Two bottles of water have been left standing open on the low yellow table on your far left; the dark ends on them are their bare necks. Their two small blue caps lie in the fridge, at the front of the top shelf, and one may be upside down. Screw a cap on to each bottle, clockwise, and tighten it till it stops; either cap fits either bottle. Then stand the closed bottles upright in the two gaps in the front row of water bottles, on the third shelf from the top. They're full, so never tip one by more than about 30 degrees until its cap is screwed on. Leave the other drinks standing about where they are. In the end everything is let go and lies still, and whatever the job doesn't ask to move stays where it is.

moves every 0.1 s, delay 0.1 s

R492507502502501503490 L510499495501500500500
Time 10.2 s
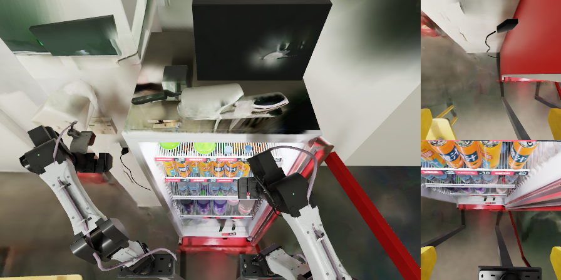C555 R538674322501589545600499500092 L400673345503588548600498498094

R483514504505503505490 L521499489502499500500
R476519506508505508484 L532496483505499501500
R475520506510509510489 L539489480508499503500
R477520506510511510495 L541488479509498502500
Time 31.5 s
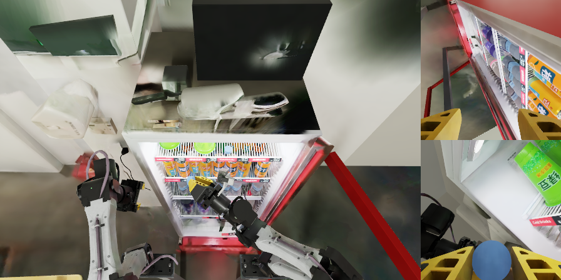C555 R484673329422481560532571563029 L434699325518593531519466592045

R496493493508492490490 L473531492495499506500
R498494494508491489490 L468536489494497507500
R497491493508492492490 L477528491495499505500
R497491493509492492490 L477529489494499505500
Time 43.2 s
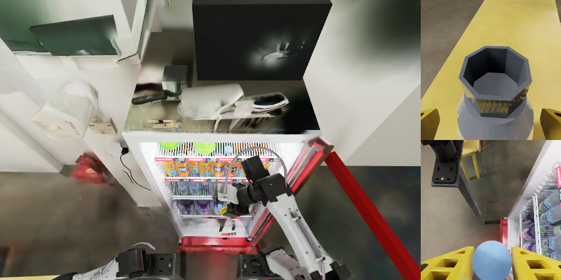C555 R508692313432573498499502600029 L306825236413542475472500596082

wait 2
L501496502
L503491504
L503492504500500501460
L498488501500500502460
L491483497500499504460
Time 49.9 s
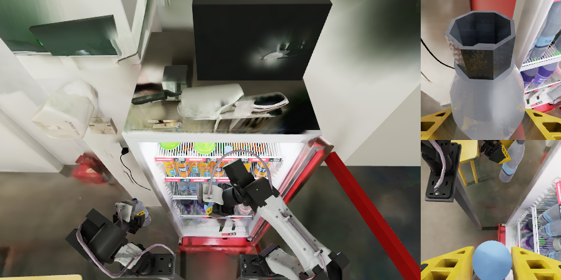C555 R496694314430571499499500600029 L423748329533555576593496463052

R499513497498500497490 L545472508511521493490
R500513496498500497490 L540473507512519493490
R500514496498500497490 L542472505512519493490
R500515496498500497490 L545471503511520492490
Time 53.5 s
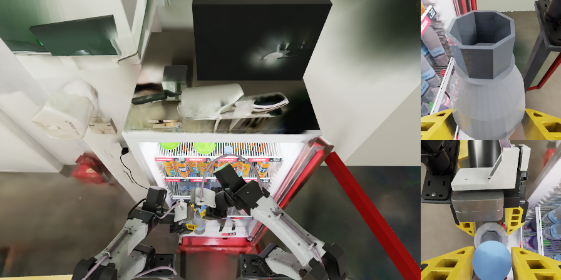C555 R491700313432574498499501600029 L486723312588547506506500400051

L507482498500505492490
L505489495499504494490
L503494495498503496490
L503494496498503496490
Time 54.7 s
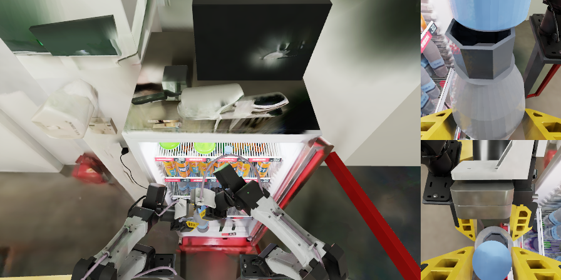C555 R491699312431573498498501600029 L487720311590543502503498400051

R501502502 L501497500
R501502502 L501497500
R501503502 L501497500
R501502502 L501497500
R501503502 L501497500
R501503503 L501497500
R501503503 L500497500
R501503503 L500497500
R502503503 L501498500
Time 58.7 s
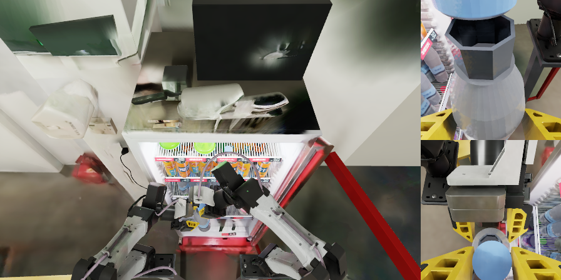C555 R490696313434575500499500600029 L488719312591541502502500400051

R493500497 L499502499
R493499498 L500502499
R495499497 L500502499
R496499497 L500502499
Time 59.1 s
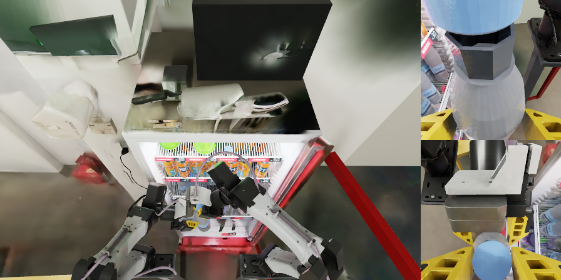C555 R489697313436577500499500600029 L488719312591541502502500400051

R497499498
R497500497
R497501497
R497503497
R497505497
R498507497
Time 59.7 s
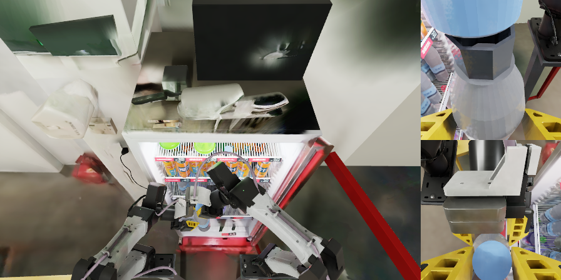C555 R488696314435576500500499600029 L488719312591541502502500400051

R499511496
R500514495
R501517494497499499490
R501517493497499499490
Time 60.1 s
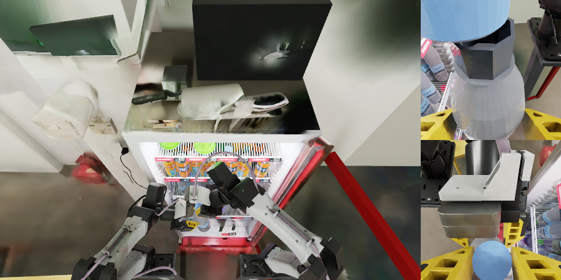C555 R488698314435576501500498600029 L488719312591541502502500400051

R501515494497499499490
R502513494497499499490
R502511494497499499490
R502511494497499499490
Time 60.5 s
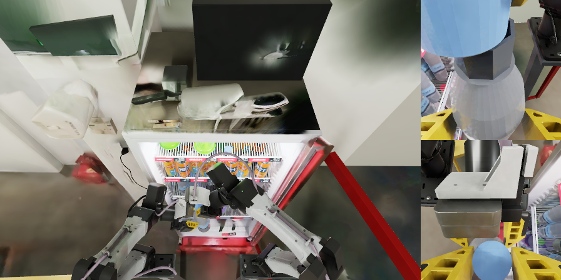C555 R488698314435576501500498600029 L488719312591541502502500400051

R502511494497499499490
R501511494497499499490
R502510494 L500498500
R502508494 L501496500
R502506494 L501495500
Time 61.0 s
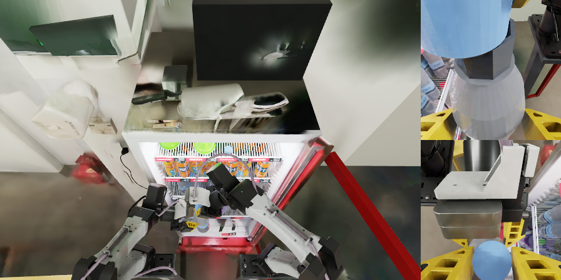C555 R488700314435576501500498600029 L487721312590543502503499400051

R502505494 L501494500
R501505495 L501494500
R501504496 L502494500
R501503497 L502493501
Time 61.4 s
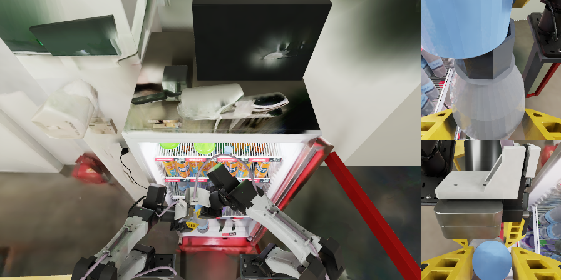C555 R488700314434576500499499600029 L487721311590543502502499400051

R500503497 L502493501
R500503498 L502494501
R500503498 L502494501
R500503498 L502494501
R500503498 L501494501
R500503498 L501494501
R500503498 L501495501
R500504498 L501495501
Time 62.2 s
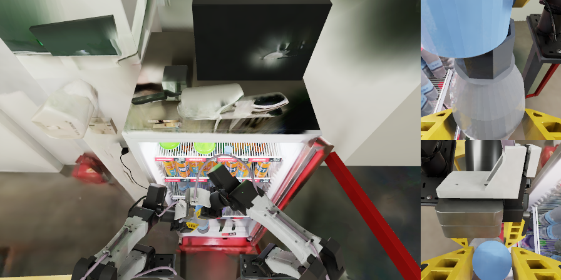C555 R488700314434575500499499600029 L488721311591542501502499400051

R500504498 L501495502
R500504498 L501496502
R500505499 L501496502
R500505499 L501496502
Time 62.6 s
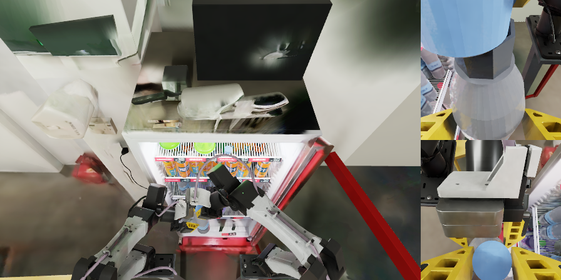C555 R488699314434575501499498600029 L488720311591542501502499400051

R500505499 L501496502
R500505499 L501496502
R500505499 L501496502
R500505499 L501496502
R500505499 L500497502
R500505499 L500497502
R500505499 L500497502
R500505499 L500497502
R500505499 L500497502
R500506499 L500498501
R500506498 L500498501
R499507498
R499507498
R500507498497500498490
R500508498497500498490
R499503498497500498490
R499498498497500498490
R498495497497500498490
R498493496497500498490
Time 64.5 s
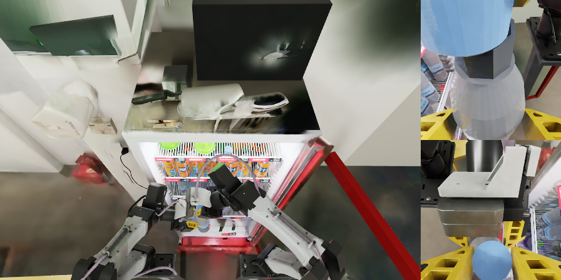C555 R488697314433574502500497600029 L488719311591541501501501400051

R498495496497500498490 L499504499
R497496495497499498490 L498507499499499502490
R497498496497499498490 L498508500499498503490
R497498496 L498508500499498503490
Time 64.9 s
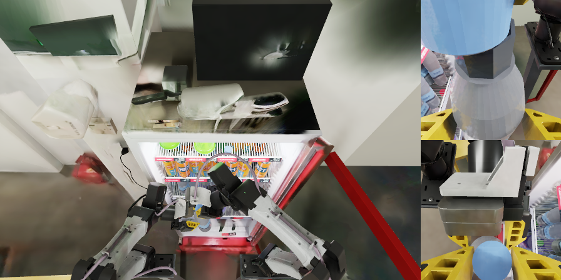C555 R488696313434575502500498600029 L488717311592539500500501400051

R498498496 L498508500498498503490
R498499496 L498509500498498503490
R497499496 L498508500498498503490
R497499496 L498508500498498503490
R498498496 L498508500498498503490
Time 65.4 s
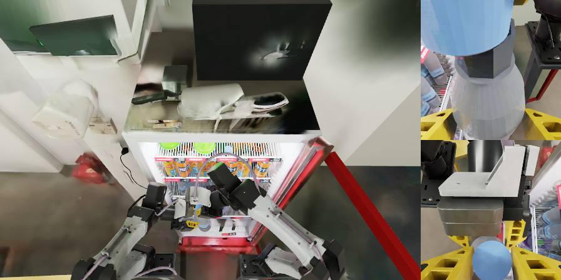C555 R488696314434575502500498600029 L488718311592540501501501400051

R497498496 L498507500498498503490
R497497496 L499507499498499502490
R497496495 L499506499
R497496495 L499506499
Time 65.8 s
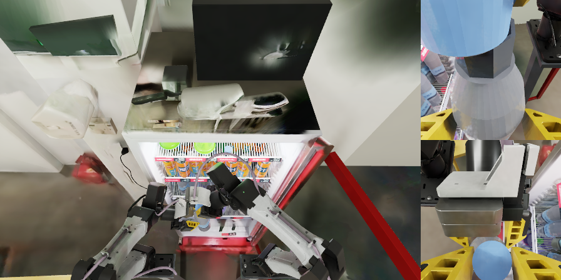C555 R488697314435576502500498600029 L488718312591541502501501400051

R497496495 L499505498
R497496494 L499505498
R497496494 L499505498
R497496494 L499505498
R497495495 L499504499
R497494496 L499503500
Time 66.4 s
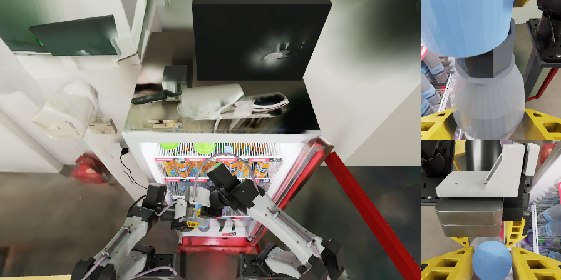C555 R488697314436577501500499600029 L488719311591541501501500400051

R497494496 L499503500
R497493496 L499502500
R496492497
R495490504503500503490
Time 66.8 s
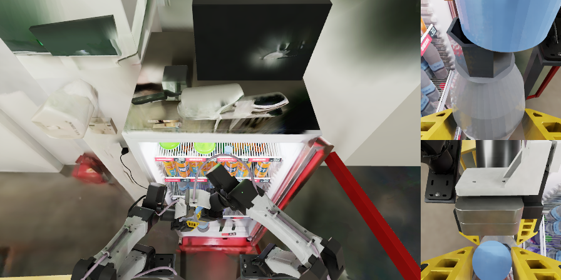C555 R489699310437578496498504600029 L488720312590543502503499400051

R496490507504501503490 L501498497
R497491508504502503490 L501498497502502499490
R498491508504502503490 L501498497
R498492508504501502490 L501499497
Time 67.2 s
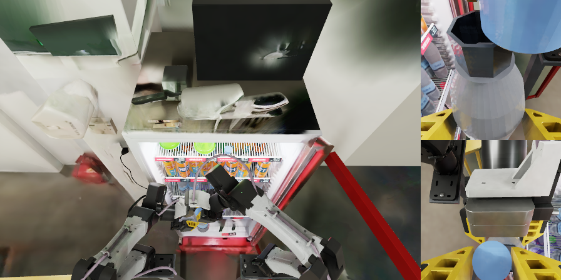C555 R488698310436577496498504600029 L488719312591542502503498400051

R499493506503501502490 L501499498
R500496505 L501500498
R501499502
hold
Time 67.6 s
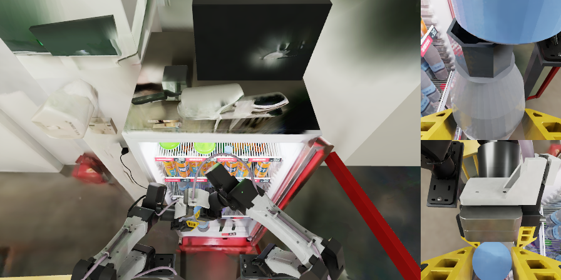C555 R487696311435576497498502600029 L488719312591542502503500400051

hold
hold
hold
L500502499
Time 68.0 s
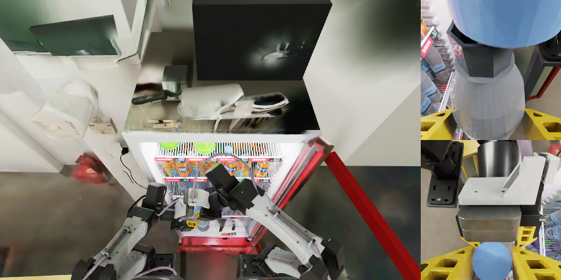C555 R487696311435576498498502600029 L488719312591541502503500400051

L500502499
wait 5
R501502502
R502503503
R502503504
R502504503
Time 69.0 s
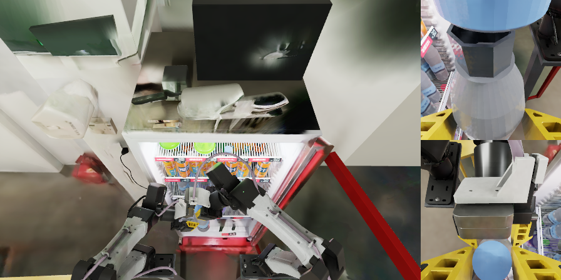C555 R488696312435576499499501600029 L488719312591541502502500400051

R501504502
R501504501
R500504500
R499504499
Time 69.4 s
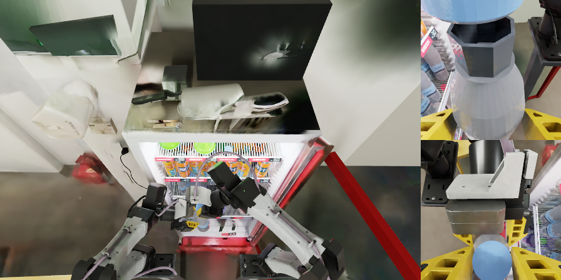C555 R489696313435576500500500600029 L488719312591542502502500400051

R499504498
R499504498
R499504498
R499504498
R499504498
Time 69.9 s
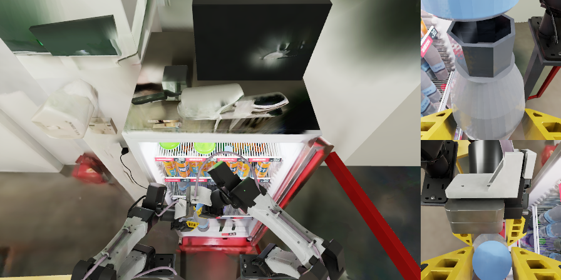C555 R489696313435576500499500600029 L488719312591542502503500400051

R499503498
R499502498
R500502498
R500501499
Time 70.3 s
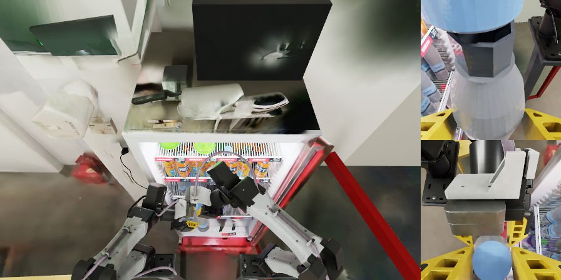C555 R488697313435576498499501600029 L488719312591542502503500400051

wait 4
R500501498
R500502497
R501502498
R501503498
R501503498
R501504498
R501505498
R500505498
R500504498
R500504499
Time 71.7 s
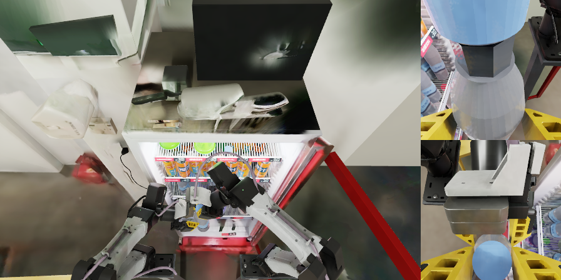C555 R488698313435576498498502600029 L488719312591542502503500400051

R500505499
R500505499
R500505499
R500505499
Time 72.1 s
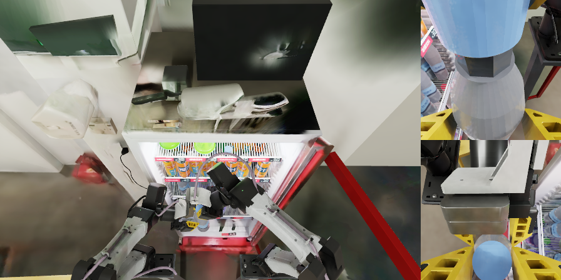C555 R488699313435576497498502600029 L488719312591542502503500400051

R500506499
R500506499
R501506498
R501506498
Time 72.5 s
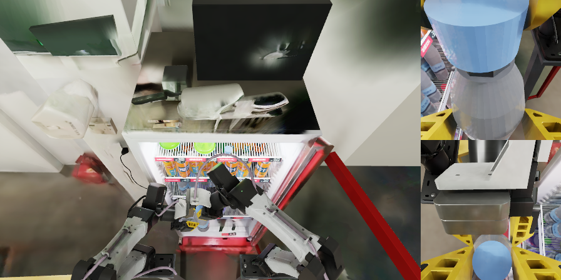C555 R488701313436576497498502600029 L488719312591542502503500400051

R500503499
hold
hold
hold
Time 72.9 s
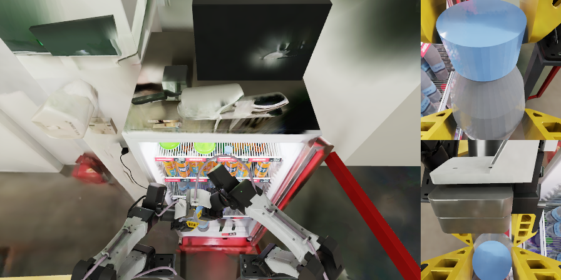C555 R488702313436576497498502600029 L488719312591542502503500400051

R500501499502492500490
R501503498501484500490
R501503498501477500490
R499499500501474501490
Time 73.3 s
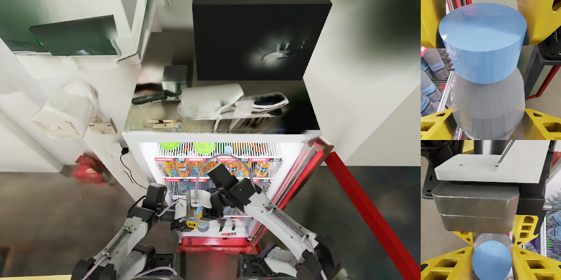C555 R489703312436576489488504599029 L488720311590543502503500400051

R499497500503473501490 L500497501
R499497500503472502490 L500496501
R499497501504479502490 L500496501
R499497502504487503490 L500497501
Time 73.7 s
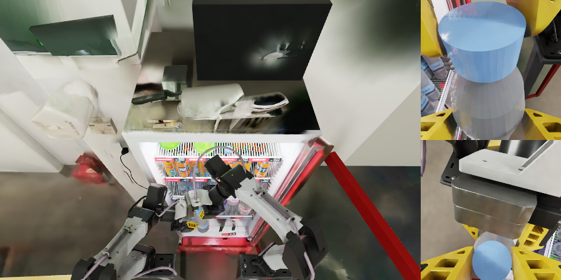C555 R489703312441576472462504592029 L488720311590543502502500400051

R499497502503494502490 L500496501
R499497502502497501490 L500497500
R499498503 L500497501
R499498503 L500497501
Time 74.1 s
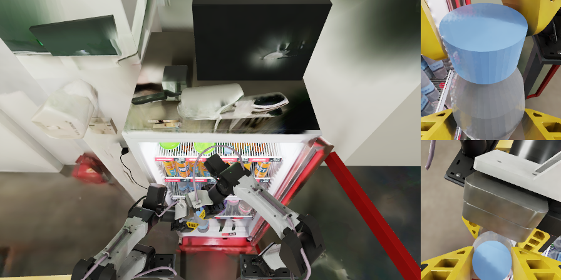C555 R489703312441576472458502591029 L488720311591542502502499400051

R499498503 L500497501
R499498503 L500497501
R500498502 L500497502
R500499502 L500497502
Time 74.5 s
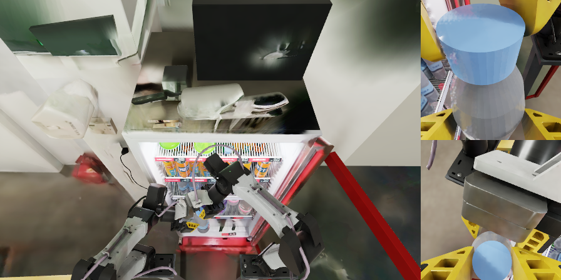C555 R489703312442576471458502591029 L488720311591542501502499400051

L500498502
L500498502
L500499501
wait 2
R500500500500500499524
R501499500500500499524
R500499500499503502520
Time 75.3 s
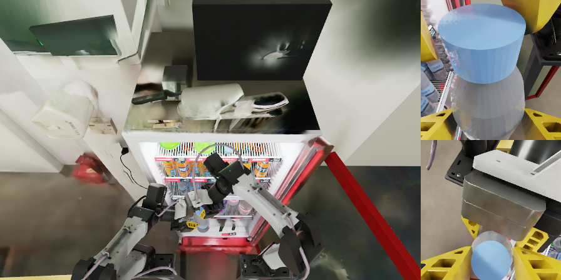C555 R488702312441576471458502591052 L488719311591542502502500400051

R500499500499505505500
R500498498498509510500
R501498492495512513500
R501498488493514515500
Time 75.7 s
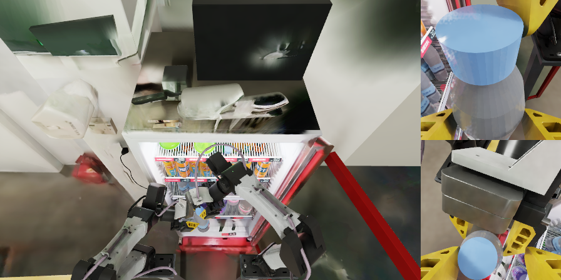C555 R488702315432570480467495594052 L488719311591542502502500400051

R500498488491514515500
R500499488490514515500
R500500489489514515500
R501501489489515516500
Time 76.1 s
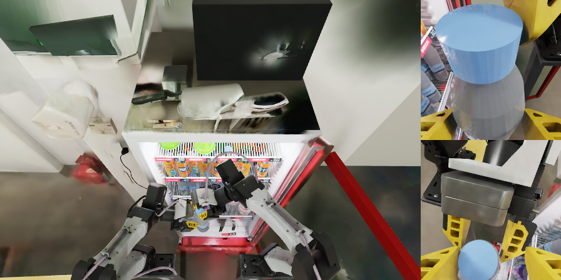C555 R488702315420559489480491598052 L488719311591542502502500400051

R501502489488515515500
R502503489487512512500
R503504489487510509500
R503506489488506505500
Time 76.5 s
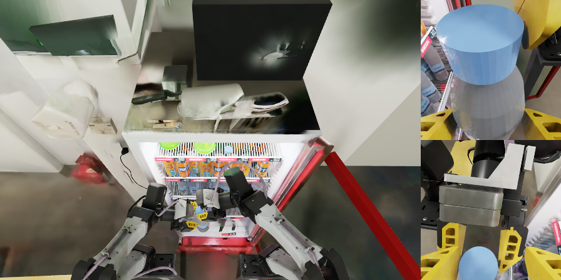C555 R487701315411545499496493600052 L488719311591542502502500400051

R503507490490503503500
R502506492493501502500
R502506492495500501500
R501506491496500501500
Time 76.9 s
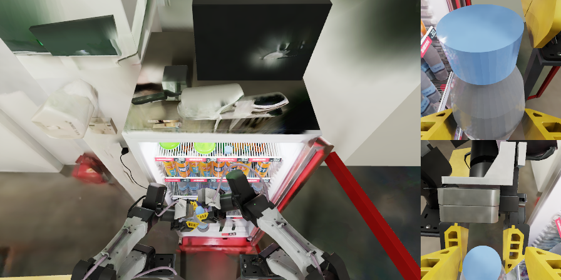C555 R488701314410544499498498600052 L488719311591542502502500400051

R501506492497499501500
R501504493
R500501495
R500500497
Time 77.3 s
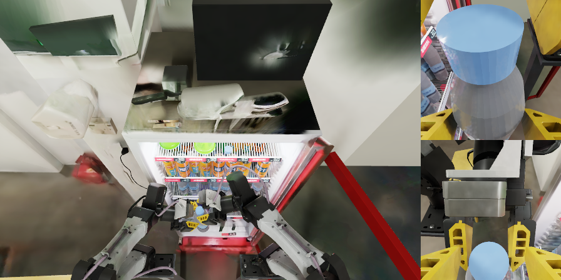C555 R488702313410543498498500600052 L488719311591542502502500400051

hold
hold
hold
hold
R500501500500500500460
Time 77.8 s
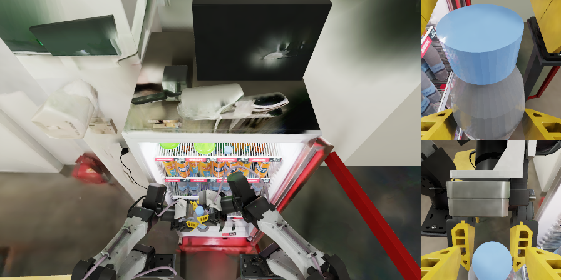C555 R488702312410543498498500600052 L488719311591542502502500400051

R500501500500500500460
R500500500500500500470
R500500500500500500472
R500500500500500500472
